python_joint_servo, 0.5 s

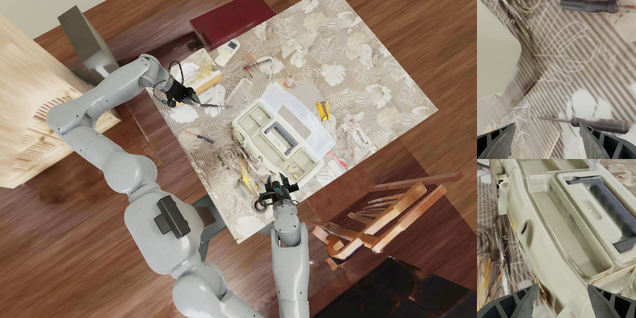R joints 22 -24 -34 -123 68 19 13, 402 -45 220, 38 68 -63, 93 -30 23, 33. L joints -12 23 20 -104 15 -54 -39, 310 411 155, 42 -47 -77, -56 54 -63, 44. Camera 216 -70 1213, 10 16 -98, 84 -55 0
right.servo_j([0.378, -0.419, -0.590, -2.144, 1.183, 0.338, 0.234])
right.gripper.move(0.033)
left.servo_j([-0.202, 0.410, 0.356, -1.813, 0.255, -0.944, -0.689])
left.gripper.move(0.044)

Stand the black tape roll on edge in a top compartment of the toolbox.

right.servo_j([0.444, -0.294, -0.710, -2.065, 0.822, 0.164, 0.703])
right.gripper.move(0.041)
left.servo_j([0.111, 0.205, 0.149, -1.745, 1.312, -1.036, 0.155])
left.gripper.move(0.038)
